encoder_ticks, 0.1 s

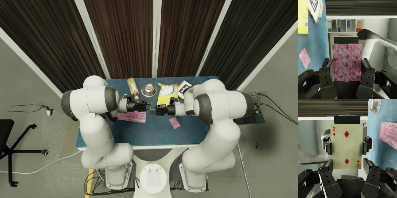R joints 5 13 0 -153 92 91 -122, 326 36 188, -6 100 0, 0 0 -100, 59. L joints 9 15 0 -151 -84 87 31, 359 49 190, 4 -100 2, 0 2 100, 52. Camera -133 39 1189, 48 2 -88, 3 -100 0
2109,2199,2050,303,3099,3079,664,59,2154,2220,2045,324,1096,3042,2405,52

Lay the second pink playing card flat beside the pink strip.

2108,2203,2049,305,3097,3079,663,76,2152,2218,2045,325,1098,3052,2404,42
